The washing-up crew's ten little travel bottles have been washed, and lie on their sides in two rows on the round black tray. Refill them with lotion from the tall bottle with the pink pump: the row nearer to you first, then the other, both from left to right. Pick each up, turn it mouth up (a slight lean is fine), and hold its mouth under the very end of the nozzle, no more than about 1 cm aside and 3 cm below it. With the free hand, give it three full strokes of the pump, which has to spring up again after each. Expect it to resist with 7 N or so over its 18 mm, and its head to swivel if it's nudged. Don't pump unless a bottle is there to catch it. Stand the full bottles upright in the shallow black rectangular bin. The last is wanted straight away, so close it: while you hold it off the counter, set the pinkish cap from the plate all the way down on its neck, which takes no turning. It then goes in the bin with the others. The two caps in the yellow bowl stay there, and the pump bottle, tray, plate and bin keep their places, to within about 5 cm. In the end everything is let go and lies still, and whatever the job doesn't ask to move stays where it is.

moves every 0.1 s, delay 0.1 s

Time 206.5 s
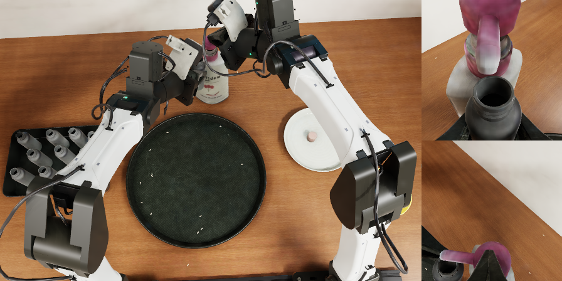C567 R493655370428550548555499583000 L489676362555553565578494438029

R498503504
R500531505493501497500
R503557504489502494500
R506580502485503491500
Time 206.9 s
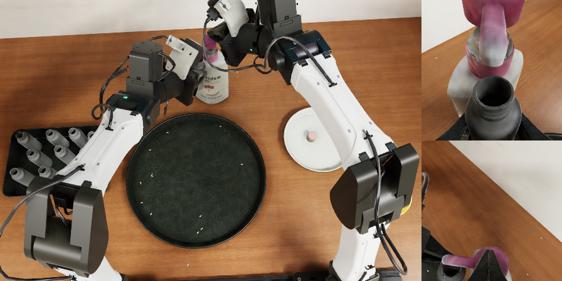C567 R493655370428550548555500583000 L489676362555553565578494438029

R509596500482504489500
R510600497480504489500
R511602495479504488500
R510591497480504489500
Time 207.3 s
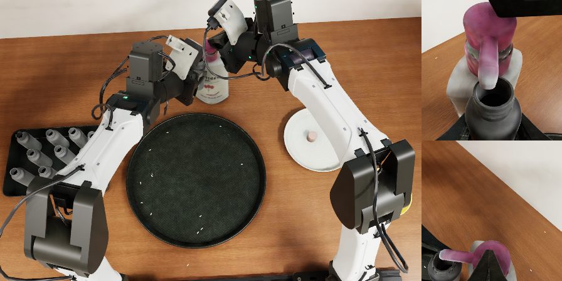C567 R493661370428551548556500583000 L489676362555553565578494438029

R510588496480504489500
R510588496480504489500
R511588497480504489500
R511588496480504489500
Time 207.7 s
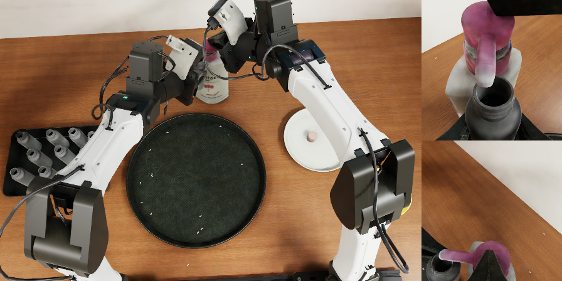C567 R493661370428550548556499583000 L489676362555553565578494438029

R510588496480504489500
R510588496480504489500
R510588497480504489500
R510588497480504489500
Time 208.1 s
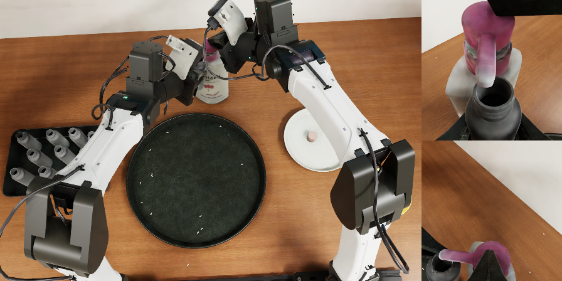C567 R493661370428550548556499583000 L489676362555553565578494438029

R510588496480504489500
R505551500487502493500
R500515504494500497500
R498499504496500499500
R496484506500499501500
R498492504
R497494505
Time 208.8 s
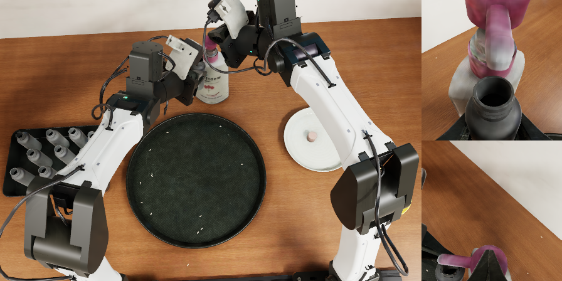C567 R493655370428550548556499583000 L489676362555553565578494438029

R510495497498500500514 L493500492
R524501489498500499509 L487500484500501499490
R545518476496503498513 L485504470502507498490
R561523469497506498507 L486506459504514496490
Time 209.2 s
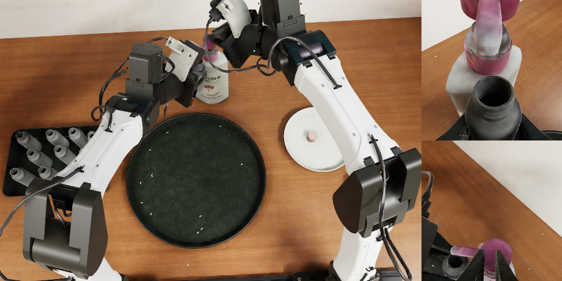C567 R496653366429552547556501583011 L488676360555552565578495438029

R567534470498510498513 L495510457506523494490
R564546472497511497509 L507514456507530492490
R561558472495511496513 L515516458507532492490
R562563473494512495509 L517516459506532492490
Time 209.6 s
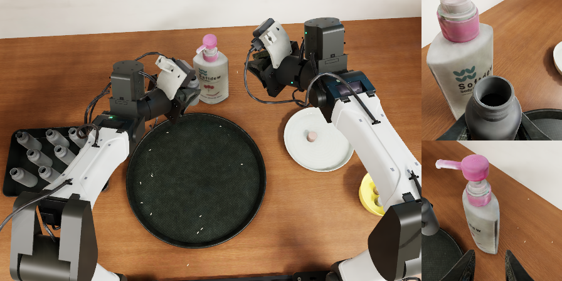C567 R520666355437554555567502574029 L487679349572543554562497421030

R564562474495513495511 L515516465505529492490
R564559474495513495507 L511520469503525493490
R563559473495512495508 L507521474500519495490
R562559472495511495505 L504518478500514496490
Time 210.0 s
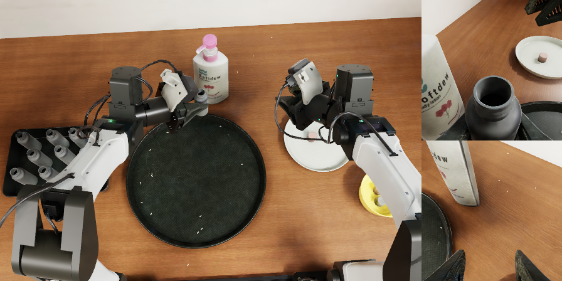C567 R541685346448559562578503563041 L492680343586535538540501408030

R556555473496510495505 L501515483498509497490
R550550474496508496500 L498515486496506497490
R539541478497505497500 L497516489495504498490
R533535481498503498500 L496516490495502498490
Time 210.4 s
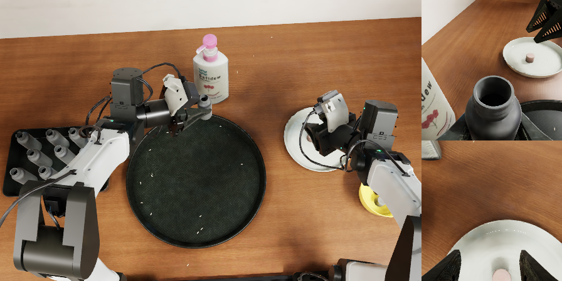C567 R557699339459563566585501552046 L493679341588533533534503406030

R522528486498501499500 L495516491494502499490
R515526488496500500500 L495516491494501499490
R506521491496498500500 L496513493495501499490
R503516493496498501500 L499508495497501499490
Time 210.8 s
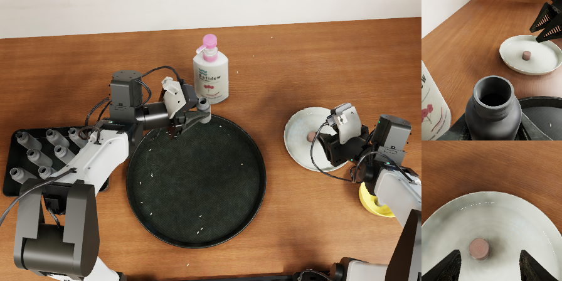C567 R565705336463564568587499548046 L493682339589533531533500406030

R501513495497498501500 L500504497
R501513496497499502500
R501513496497499502500
R501513495496499502500
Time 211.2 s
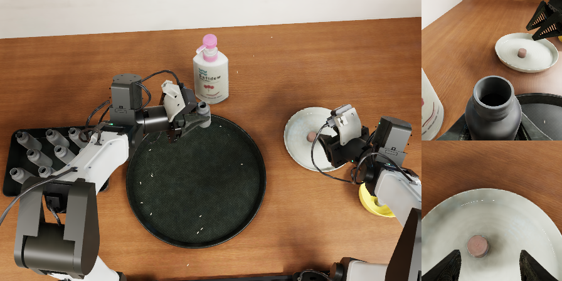C567 R565705335463564568587498549046 L493683338590533530532498405029

R500511496497499501500
R499506497
R499504498
hold
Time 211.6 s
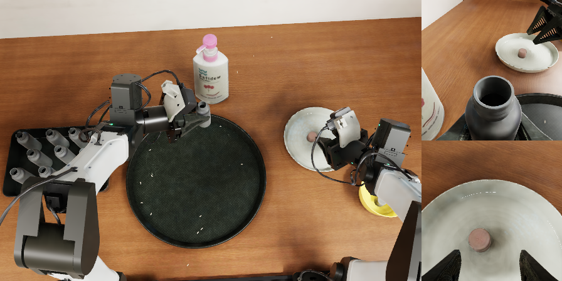C567 R566708334462565566587500550046 L492683338590533530532498405029

hold
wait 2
R499502502500495500500
R498504503500490500500
R495505507500481500500
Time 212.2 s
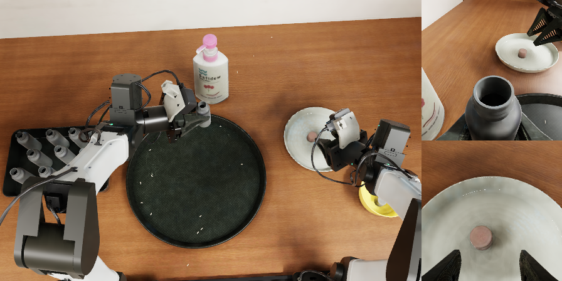C567 R565710333460566564586502552046 L493683338590533530532498405029

R493501513504474500500
R491499517507470499500
R490499516509468499500
R490500515510471499500
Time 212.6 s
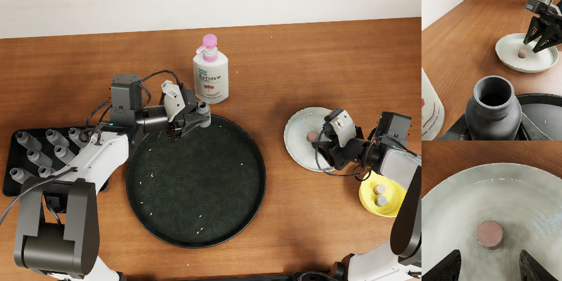C567 R563715334445568548572508569046 L493683338590533530532498405029

R491501515511475499500
R493503513509482499500
R493504511508488499500
R495501509506493499500
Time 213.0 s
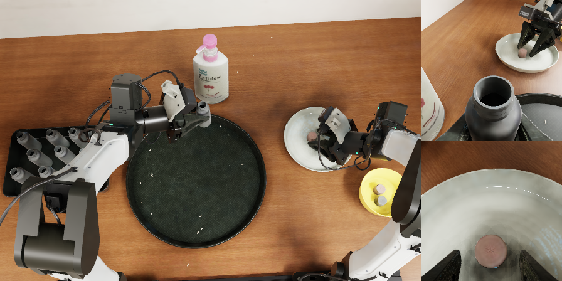C567 R561718337435566538555505584046 L493683338590533530532498405029

R497497507504496500500
R498495508504497500500
R498495508503498500500
R498495507
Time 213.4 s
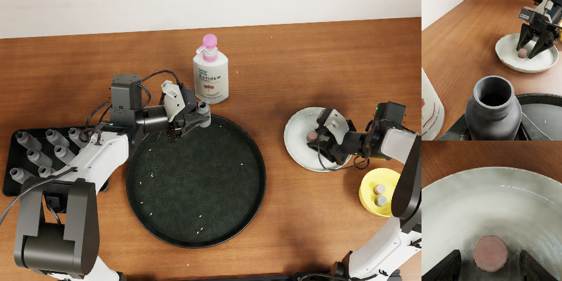C567 R561719337434566537552503586046 L492683338590533530532498405029

R498495507
R498496505
R497498503
R497499501
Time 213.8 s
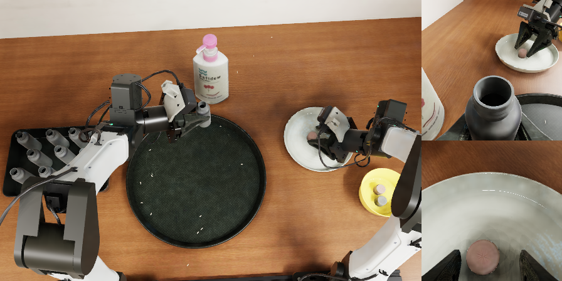C567 R561718339434565538551501586046 L492683338590533530532498405029

R498500500
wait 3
R499501498
R497502497
R498502497500500500460
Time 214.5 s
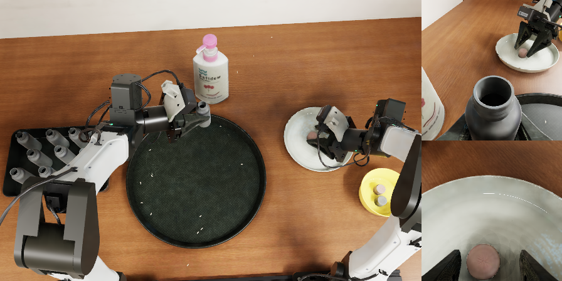C567 R561718339434565538551501586046 L492683338590533530532498405029

R498502496500500500460
R499502495499500500476
R499502495499500500478
R499502495499500500478
